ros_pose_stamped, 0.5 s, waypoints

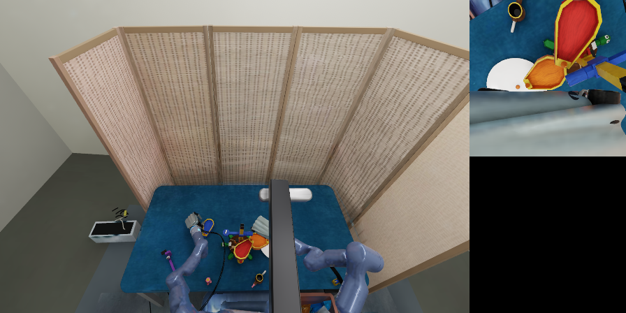R 402 -36 272, 4 5 -100, 40 92 7, 14, tips -31 89 126, -30 125 129, -28 83 92, -42 84 79, -72 97 93. L 559 321 52, 41 -59 -70, 79 62 -6, 22, tips 16 85 122, 14 128 125, 15 85 84, 29 85 71, 58 99 87. Camera -56 73 1302, 70 4 -72, 5 -100 0
right_pose: {position: {x: 0.4019, y: -0.0357, z: 0.2721}, orientation: {x: 0.203, y: 0.979, z: 0.030, w: 0.016}}
right_gripper: {position: 0.0135}
right_thumb: {thumb_x: -0.0311, thumb_y: 0.0891, thumb_z: 0.1264}
right_index: {index_x: -0.0298, index_y: 0.1255, index_z: 0.1294}
right_middle: {middle_x: -0.0278, middle_y: 0.0834, middle_z: 0.0920}
right_ring: {ring_x: -0.0419, ring_y: 0.0841, ring_z: 0.0786}
right_little: {little_x: -0.0716, little_y: 0.0975, little_z: 0.0926}
left_pose: {position: {x: 0.5588, y: 0.3208, z: 0.0519}, orientation: {x: 0.394, y: 0.834, z: -0.193, w: 0.334}}
left_gripper: {position: 0.0216}
left_thumb: {thumb_x: 0.0160, thumb_y: 0.0846, thumb_z: 0.1218}
left_index: {index_x: 0.0140, index_y: 0.1284, index_z: 0.1251}
left_middle: {middle_x: 0.0149, middle_y: 0.0848, middle_z: 0.0843}
left_ring: {ring_x: 0.0292, ring_y: 0.0850, ring_z: 0.0711}
left_little: {little_x: 0.0579, little_y: 0.0988, little_z: 0.0873}

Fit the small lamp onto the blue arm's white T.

right_pose: {position: {x: 0.4019, y: -0.0356, z: 0.2721}, orientation: {x: 0.202, y: 0.979, z: 0.030, w: 0.015}}
right_gripper: {position: 0.0178}
right_index: {index_x: -0.0296, index_y: 0.1249, index_z: 0.1291}
left_pose: {position: {x: 0.5746, y: 0.2996, z: 0.0279}, orientation: {x: 0.390, y: 0.833, z: -0.196, w: 0.339}}
left_gripper: {position: 0.0312}
left_thumb: {thumb_x: 0.0162, thumb_y: 0.0839, thumb_z: 0.1221}
left_index: {index_x: 0.0143, index_y: 0.1308, index_z: 0.1259}
left_little: {little_x: 0.0578, little_y: 0.0987, little_z: 0.0872}
